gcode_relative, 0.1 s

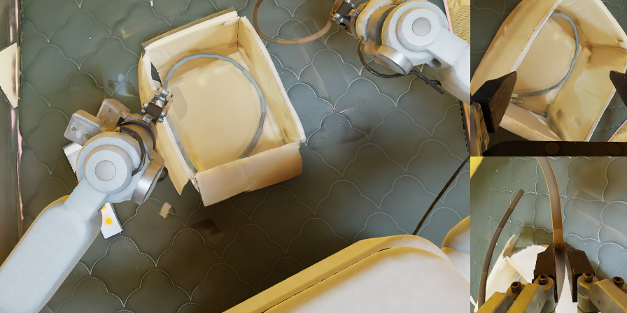R 474 -343 309, 53 1 -85, -74 -49 -46, 10. L 438 52 352, 38 -28 -88, 48 -75 45, 84. Camera 145 43 1332, 16 -8 -98, -45 -89 0

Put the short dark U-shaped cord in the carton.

T1 G91 G1 X1.7 Y2.1 Z6.7 A0.6 B-0.1 C0.3 S0.0
T2 G91 G1 X2.8 Y8.0 Z8.1 A0.3 B0.2 C0.1 S84.1
